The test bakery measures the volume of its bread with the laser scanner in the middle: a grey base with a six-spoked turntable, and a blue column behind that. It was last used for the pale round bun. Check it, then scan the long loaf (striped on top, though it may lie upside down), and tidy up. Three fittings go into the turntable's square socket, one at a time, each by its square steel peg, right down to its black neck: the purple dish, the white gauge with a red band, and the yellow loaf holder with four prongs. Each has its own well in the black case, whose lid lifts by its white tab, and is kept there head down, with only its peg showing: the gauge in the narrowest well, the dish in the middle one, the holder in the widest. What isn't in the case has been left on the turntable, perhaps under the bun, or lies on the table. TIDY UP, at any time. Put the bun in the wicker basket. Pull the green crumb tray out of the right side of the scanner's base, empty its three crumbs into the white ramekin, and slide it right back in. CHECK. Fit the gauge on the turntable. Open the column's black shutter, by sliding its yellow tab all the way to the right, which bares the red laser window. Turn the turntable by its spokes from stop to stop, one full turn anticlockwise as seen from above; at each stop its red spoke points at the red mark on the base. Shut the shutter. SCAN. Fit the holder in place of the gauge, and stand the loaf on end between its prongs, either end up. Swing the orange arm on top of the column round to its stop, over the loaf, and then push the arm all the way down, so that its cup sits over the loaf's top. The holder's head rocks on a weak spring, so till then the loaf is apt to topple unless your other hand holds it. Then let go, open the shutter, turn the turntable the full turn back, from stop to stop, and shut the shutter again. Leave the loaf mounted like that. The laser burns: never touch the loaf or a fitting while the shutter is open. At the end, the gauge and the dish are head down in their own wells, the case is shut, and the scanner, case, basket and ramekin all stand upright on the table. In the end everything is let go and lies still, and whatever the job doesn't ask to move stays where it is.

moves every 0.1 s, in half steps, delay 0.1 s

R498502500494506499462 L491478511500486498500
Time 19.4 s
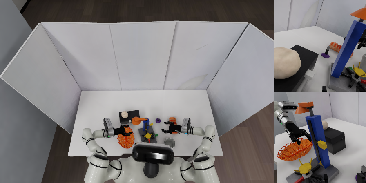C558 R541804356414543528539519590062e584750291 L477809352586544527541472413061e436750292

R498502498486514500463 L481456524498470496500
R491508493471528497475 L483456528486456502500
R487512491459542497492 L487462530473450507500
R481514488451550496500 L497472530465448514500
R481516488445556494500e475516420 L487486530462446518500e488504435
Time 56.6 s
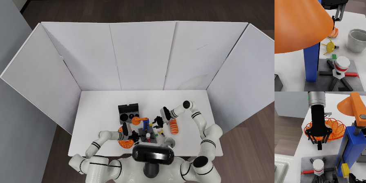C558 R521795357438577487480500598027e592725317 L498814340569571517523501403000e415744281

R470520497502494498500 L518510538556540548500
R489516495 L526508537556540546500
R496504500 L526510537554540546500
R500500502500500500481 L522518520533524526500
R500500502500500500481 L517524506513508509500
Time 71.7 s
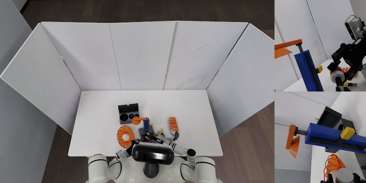C558 R508797337419533548540592503044e590749250 L500801331575506566560535428009e436750250

R558516493501482470500 L462494506526514531492
R562532511506468449480 L454494523544522551492
R563546521509458435480 L458494535556528566492
R566544533514454430487 L457492549560530570492
R566544531512454432500 L460496551562534567492
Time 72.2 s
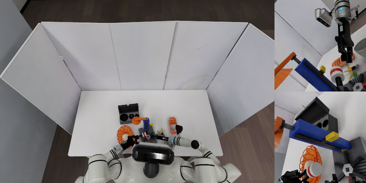C558 R522804338428562530568571516027e609739269 L492799337581516556525577442009e423747255

R564544531510456432500 L465496562564536563492
R562542533508456433500 L470494568563538561492
R560540533509458437500 L478492573565542559492
R554536532507462441500 L481494577567546559492
R535524522505474459500 L488494574563548557492
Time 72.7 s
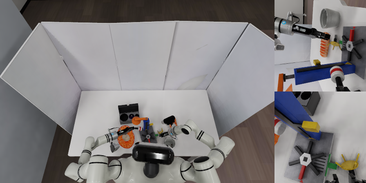C558 R539815344467593514584521550025e608730299 L484798353584534542462593500009e412742272

R518512518505484475500 L494490571559548556492e493476593
R511508507501492488500 L502490570555550558492e497468595
R502502502 L508492566551552559492
L514486565551556561492
L516486565549556561492
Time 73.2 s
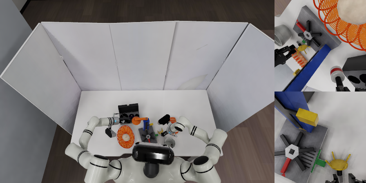C558 R543818347481597514580507560025e602728308 L484797370576559528439548563009e410734297

L519486562547554557492
L517488560545550555492
L510504537526530533492
L506518517509510511492
L498524500e514516498
